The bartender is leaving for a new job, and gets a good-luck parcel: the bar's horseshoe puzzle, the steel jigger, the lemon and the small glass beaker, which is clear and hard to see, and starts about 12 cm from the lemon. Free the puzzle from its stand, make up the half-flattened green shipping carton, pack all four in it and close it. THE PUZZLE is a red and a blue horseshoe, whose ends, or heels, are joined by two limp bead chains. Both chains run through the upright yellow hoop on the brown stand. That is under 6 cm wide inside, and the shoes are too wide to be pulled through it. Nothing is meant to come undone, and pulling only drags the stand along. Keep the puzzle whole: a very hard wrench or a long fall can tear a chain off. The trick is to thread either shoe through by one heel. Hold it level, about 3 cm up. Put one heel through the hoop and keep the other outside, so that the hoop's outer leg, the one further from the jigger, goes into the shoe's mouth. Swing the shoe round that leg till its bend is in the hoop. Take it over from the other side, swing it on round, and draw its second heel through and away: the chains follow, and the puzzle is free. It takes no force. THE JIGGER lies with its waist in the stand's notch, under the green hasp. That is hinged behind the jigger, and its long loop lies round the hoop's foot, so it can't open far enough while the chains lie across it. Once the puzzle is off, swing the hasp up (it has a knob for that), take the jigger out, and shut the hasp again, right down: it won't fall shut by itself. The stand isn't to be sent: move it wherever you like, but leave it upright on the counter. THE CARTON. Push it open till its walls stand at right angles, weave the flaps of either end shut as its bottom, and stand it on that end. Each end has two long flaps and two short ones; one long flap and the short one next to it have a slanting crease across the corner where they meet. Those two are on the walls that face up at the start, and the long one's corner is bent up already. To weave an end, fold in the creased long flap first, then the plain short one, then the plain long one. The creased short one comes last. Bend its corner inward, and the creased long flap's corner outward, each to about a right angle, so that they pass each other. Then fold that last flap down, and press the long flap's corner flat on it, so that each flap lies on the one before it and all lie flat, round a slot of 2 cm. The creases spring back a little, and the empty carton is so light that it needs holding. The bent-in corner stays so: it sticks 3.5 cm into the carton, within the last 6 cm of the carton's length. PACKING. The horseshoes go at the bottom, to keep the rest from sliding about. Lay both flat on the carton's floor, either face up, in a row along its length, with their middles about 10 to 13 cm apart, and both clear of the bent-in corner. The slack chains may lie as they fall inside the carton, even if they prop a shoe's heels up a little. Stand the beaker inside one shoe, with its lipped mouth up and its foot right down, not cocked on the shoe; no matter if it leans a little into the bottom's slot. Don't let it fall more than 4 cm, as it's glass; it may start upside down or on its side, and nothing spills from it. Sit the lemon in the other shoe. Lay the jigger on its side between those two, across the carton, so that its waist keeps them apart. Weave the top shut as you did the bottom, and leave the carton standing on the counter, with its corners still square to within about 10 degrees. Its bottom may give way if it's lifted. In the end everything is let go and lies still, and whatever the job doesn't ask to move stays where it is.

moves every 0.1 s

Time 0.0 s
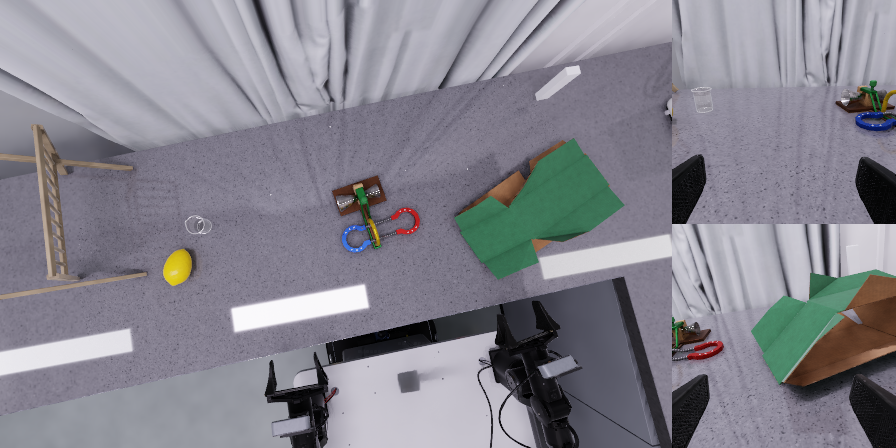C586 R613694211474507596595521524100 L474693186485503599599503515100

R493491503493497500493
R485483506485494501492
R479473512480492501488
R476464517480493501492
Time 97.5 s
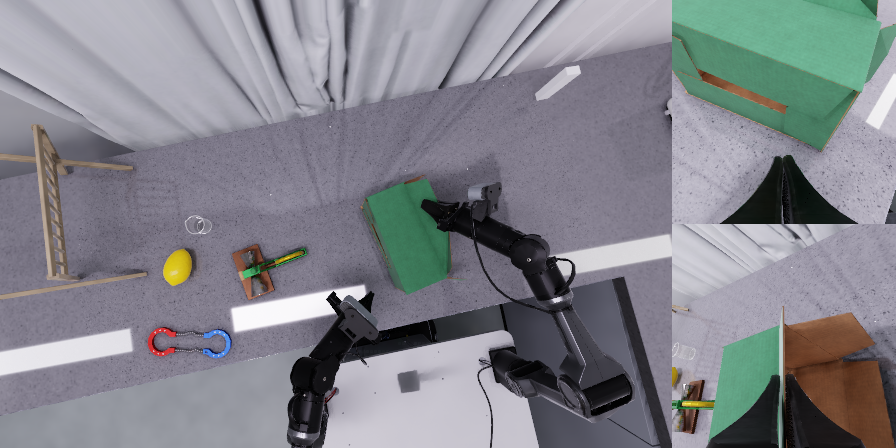C586 R552675275429553546569568527002 L521686224554563556573498432000

R493513491494497499498 L495504496
R494513491494497499498 L496505497
R493513491494497499498 L497504497
R493513491494497500498 L497504497
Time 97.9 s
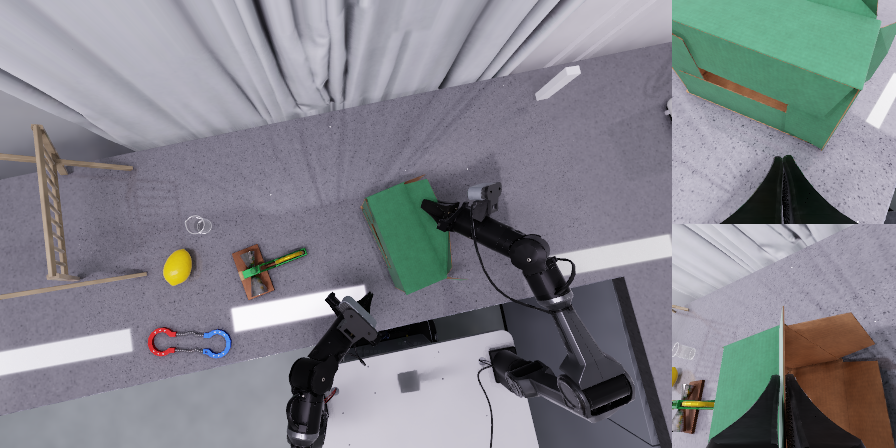C586 R552675275429553546569568527002 L520686224554563555573498431000

R493513491494497500498 L497505497
R493513491494497499498 L498504498
R494513491494497499499 L499503498
R494513491494497499498
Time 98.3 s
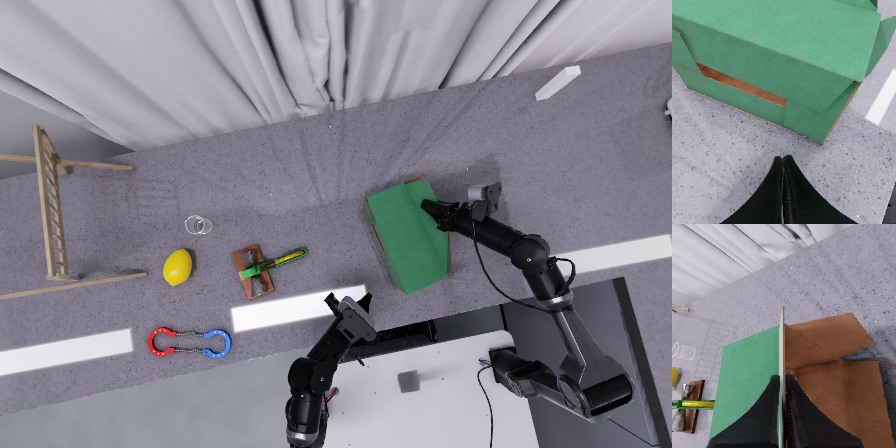C586 R552675275429553546569568527003 L519686224554564554572498431000

R493513491494497500498
R493513491494497500498
R493513491495497499498
R493513491494497499498
R493513491494497499498 L492491492
R493513491494497499498 L484481483
R493513491494497499498 L481477479
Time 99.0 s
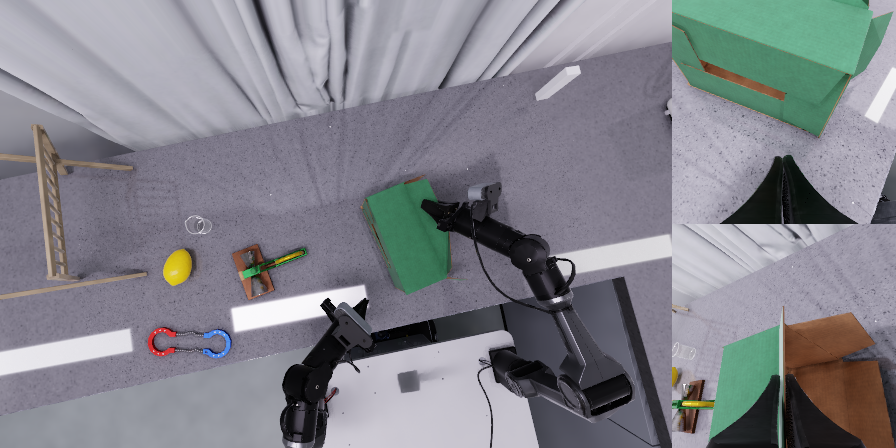C586 R552675275429553546569568527003 L516684220554565554572499430000

R494506492493497503498 L477479477502496501500
R496499493492497507498 L474481476503493501500
R497498494491497507498 L479487481502493500500
R498491496492498510498 L477496481502490501500
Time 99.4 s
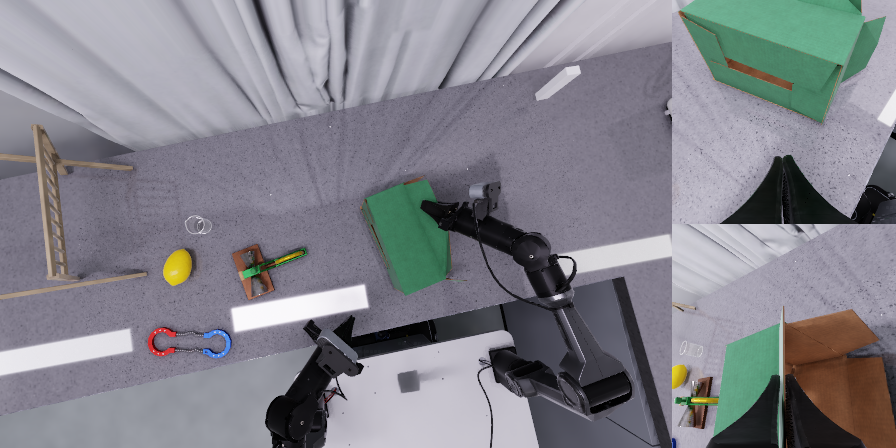C586 R552676275426552543565572525003 L508677212549563560576504435000

R500484498492499512498 L472502480503486502500
R500483499494499511498 L476504485502487501500
R501476500495500512498 L473504486504486502500
R503469502496501513498 L469504485505484502500
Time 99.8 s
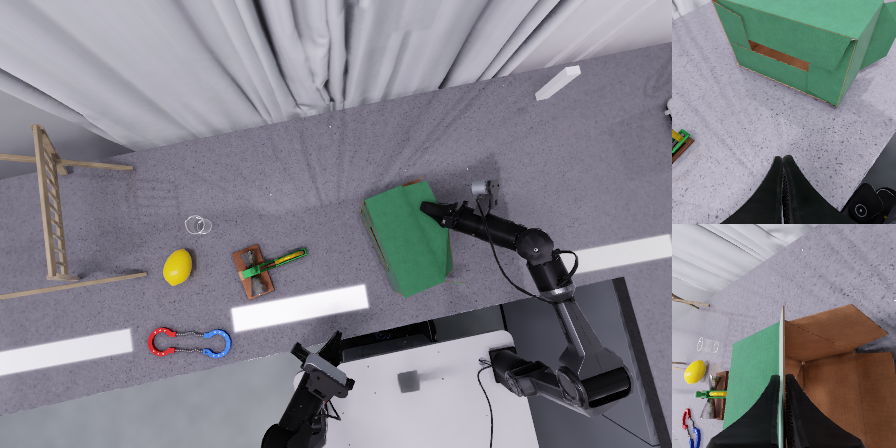C586 R552676274421550537559578520003 L500677203539562568583509445000

R503468503497502512498 L473503489504486502500
R503469504499502510498 L472504489504485502500
R503469505502503508498 L469506486504483502500
R503469505503503507498 L472506489503486502500
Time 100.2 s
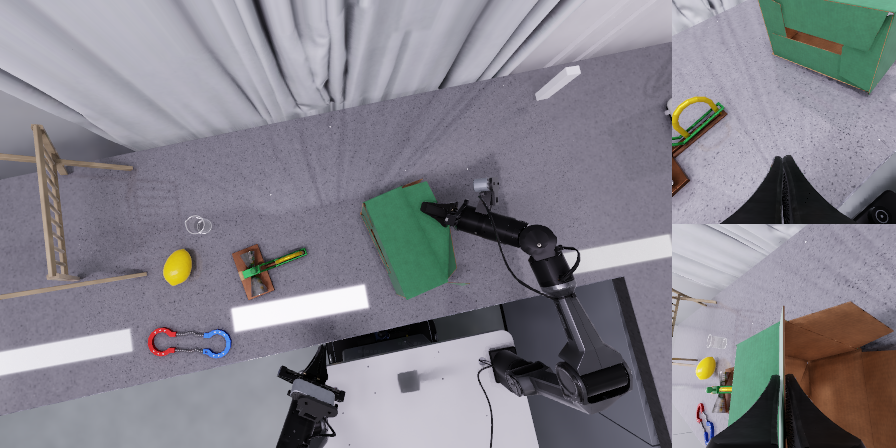C586 R552676274419549533556581517003 L492678196525558577590516459000

R504468500506501502498 L470506487503485502500
R506465495509498497498 L469506483504485503500
R506465494510498496498 L475506487503488501500
R506464490511496493498 L488502496502495500500
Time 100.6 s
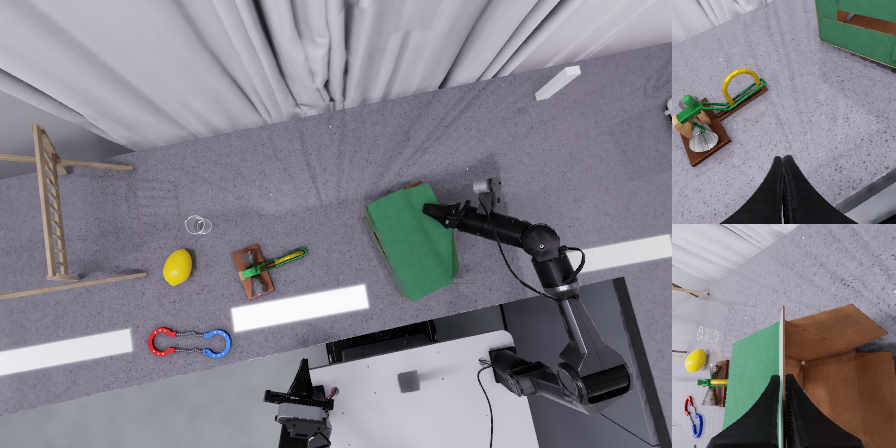C586 R553675273422554532561576522003 L482679189507556583594524476000

R507462487513495491498 L497500504
R507460484515493489498 L499500507500500495500
R507459483516492488498 L498501508500499494500
R506459484516493488498 L498501508500499494500
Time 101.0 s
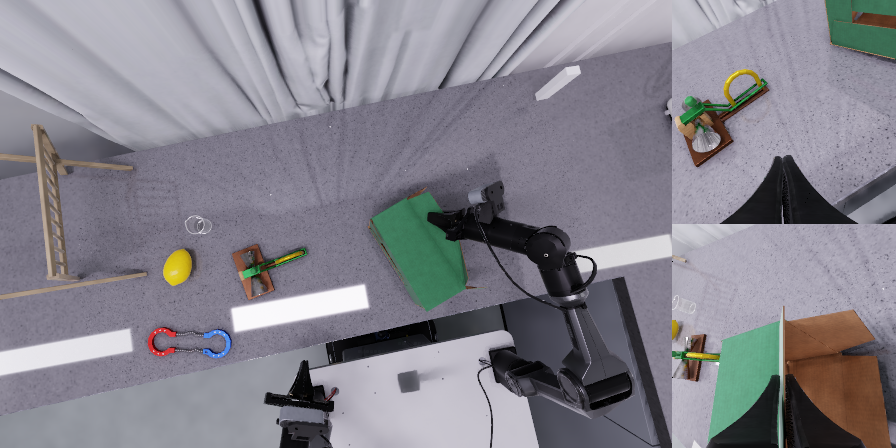C586 R555673267429565527570562535003 L482679188507555583593525475000

R506460485517493488498 L497501508500499495500
R502462486518493489498 L496500507500499495500
R499464488519493490498 L497501506500499496500
R495466490520492491498 L498501503
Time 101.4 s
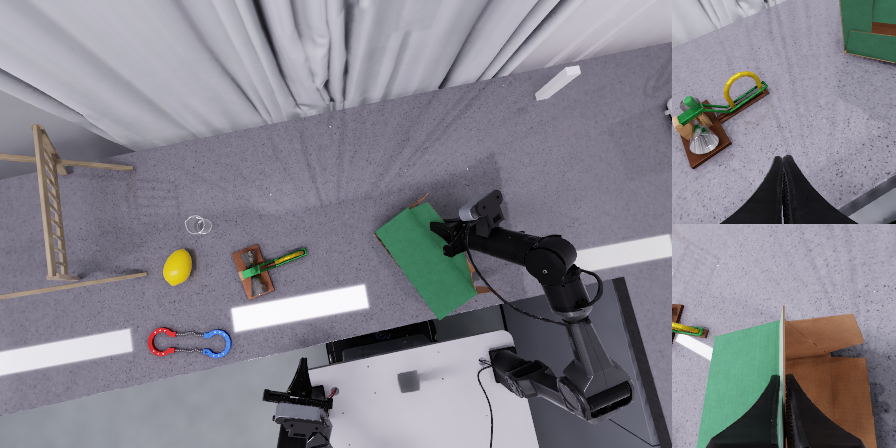C586 R555670262438574528575544550003 L482679190508554583595521477000

R493468491521492491498
R491470491521491490498
R491472491521491490498
R491474492520491490498
